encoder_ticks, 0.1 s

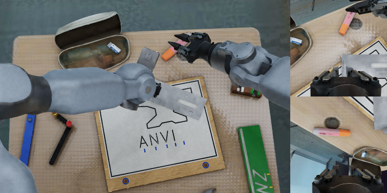R joints 12 53 -82 74 -100 2 3, 634 -56 132, 55 57 -62, -72 69 0, 26. L joints -27 -72 99 -85 -133 19 -34, 513 23 75, 28 -13 -95, -43 -90 0, 19. Camera 110 50 1324, 28 -1 -96, -4 -100 0
2179,2653,1118,2894,910,2072,2083,26,1742,1231,3179,1083,536,2259,1666,19

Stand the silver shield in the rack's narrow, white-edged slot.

2179,2653,1118,2894,910,2072,2083,27,1769,1216,3183,1114,547,2245,1674,20
